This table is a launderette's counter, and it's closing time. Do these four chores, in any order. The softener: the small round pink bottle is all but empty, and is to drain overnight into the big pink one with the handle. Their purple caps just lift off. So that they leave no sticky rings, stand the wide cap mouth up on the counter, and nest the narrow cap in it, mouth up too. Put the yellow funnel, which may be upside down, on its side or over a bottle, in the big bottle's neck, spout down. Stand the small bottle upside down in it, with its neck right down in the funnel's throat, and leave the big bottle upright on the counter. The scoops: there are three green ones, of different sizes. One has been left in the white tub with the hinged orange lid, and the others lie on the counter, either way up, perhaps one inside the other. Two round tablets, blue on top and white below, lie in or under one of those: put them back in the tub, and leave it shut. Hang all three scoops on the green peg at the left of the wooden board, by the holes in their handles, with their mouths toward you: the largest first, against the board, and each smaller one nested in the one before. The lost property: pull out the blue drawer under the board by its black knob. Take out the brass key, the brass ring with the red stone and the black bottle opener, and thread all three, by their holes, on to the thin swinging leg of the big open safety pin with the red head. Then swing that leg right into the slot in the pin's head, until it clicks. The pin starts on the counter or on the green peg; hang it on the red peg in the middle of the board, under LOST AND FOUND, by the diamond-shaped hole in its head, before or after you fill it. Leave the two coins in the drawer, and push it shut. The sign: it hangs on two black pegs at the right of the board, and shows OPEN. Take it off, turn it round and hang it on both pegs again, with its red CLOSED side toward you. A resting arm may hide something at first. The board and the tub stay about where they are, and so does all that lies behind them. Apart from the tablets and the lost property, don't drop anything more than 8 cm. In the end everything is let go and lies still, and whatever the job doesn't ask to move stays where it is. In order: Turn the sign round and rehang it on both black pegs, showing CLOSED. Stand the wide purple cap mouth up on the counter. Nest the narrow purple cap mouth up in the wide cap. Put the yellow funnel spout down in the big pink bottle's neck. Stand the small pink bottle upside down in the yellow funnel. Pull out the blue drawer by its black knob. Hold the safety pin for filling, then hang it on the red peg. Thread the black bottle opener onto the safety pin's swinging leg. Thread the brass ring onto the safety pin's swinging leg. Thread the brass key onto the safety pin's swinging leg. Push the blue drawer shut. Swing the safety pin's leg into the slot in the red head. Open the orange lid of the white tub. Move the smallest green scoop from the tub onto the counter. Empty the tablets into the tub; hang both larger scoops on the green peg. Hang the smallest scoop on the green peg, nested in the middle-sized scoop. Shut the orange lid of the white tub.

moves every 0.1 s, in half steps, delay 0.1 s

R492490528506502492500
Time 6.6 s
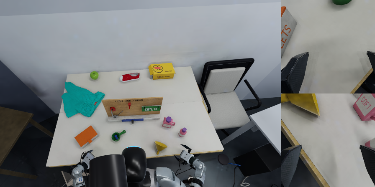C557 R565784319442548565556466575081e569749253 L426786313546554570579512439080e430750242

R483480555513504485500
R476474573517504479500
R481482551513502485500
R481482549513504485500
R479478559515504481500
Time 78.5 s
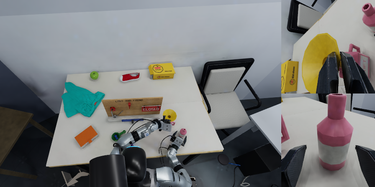C557 R576785349553513584584500446068e565760270 L553754360579546539495569428007e478731316

R517504513
R517504511
R514504507
R510504503
R508502500
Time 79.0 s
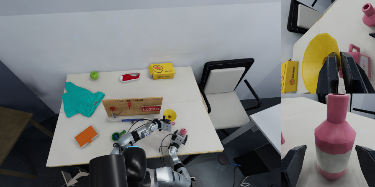C557 R578785351554512583584499446068e564760272 L553754360579546539495569428007e478731316

R506502500500502502466
R506500500500502502466
R506500500500502502479
R504500500500502502488
R504500500500502500488
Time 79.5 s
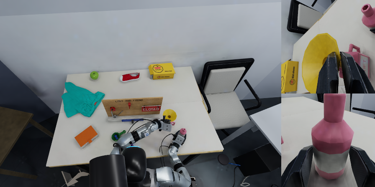C557 R579785351554513583584500445047e565760272 L553754360579546539495569428007e478732316

R502500500500500500488
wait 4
R500476500 L500520500
R500450498 L500540500
R498430500 L498532502
R494426502 L498512502
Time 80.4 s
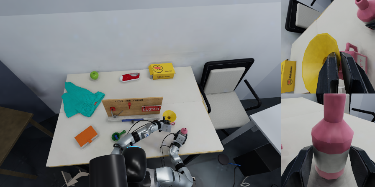C557 R580779351554513583584499445047e568757272 L553759360579547539495569427007e478733316

R500430500503500486490 L500500500502500500514
R506432498504502470490 L500500502502500500514
R512432497504502458490 L488494493500500500510
R514428497505500452490 L475488489
R514428495505500452490 L469482480
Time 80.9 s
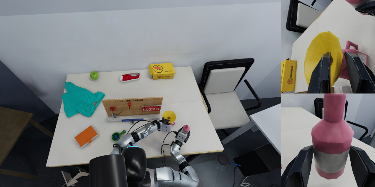C557 R582766351556502583582482445047e573749272 L550757360579546540496570429019e475734316

R512428497505500452490 L473482473
R510434497506500460490 L457490474
R510444497506500464490 L439500477
R508450496506500468490 L429504476
R506460498503500476490 L455500478
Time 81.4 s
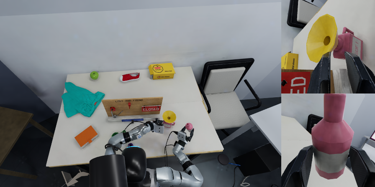C557 R585754350554485583573460445047e576743272 L537757357578547541495570429019e461736318

R506460498503500478490 L455498476
R506458498505500474490e504486494 L443498479
R508452498506500470490e504484494 L425500482
R506460498505500476490 L455496480
R504462500503500476490 L457494478498506496500
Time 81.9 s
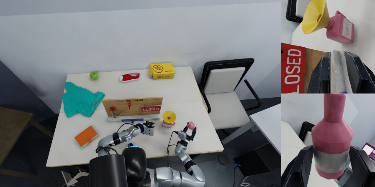C557 R586748349550476583566448445047e577739271 L523759354578548541495570429019e446738315

R502462500505500474490 L445496481
R504458498506500470490 L425500484
R506468498505502476490 L455496482e455512472
R506470498503502476490 L455494482e458510468
R504470500506502472490 L443494485
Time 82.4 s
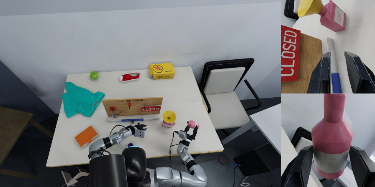C557 R587742349545468583557439445047e578735271 L510761351579548538494568427019e434738308

R502466500506502468490 L425494488
R504474498505502476490 L453492487
R500478500503500476490 L453494485
R500478500504502472490 L441498487
R498476502504502468490 L425500486
